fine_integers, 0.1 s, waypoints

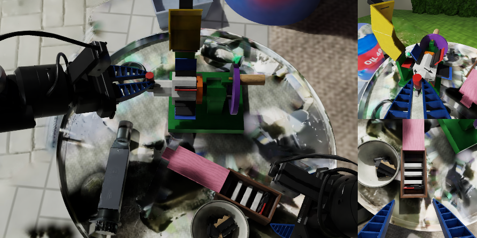R 277 -153 79, 17 37 -91, 90 -43 0, 72. L 496 108 137, 33 -88 -34, -94 -35 1, 14. Camera 126 34 797, 41 1 -91, 3 -100 0
27718,-15310,7899,-24253,-15346,-5175,7166,49591,10843,13701,17604,-12151,12320,1404

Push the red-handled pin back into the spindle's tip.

27748,-15265,7899,-24262,-15329,-5173,7190,49594,10850,13346,17684,-12026,12298,0
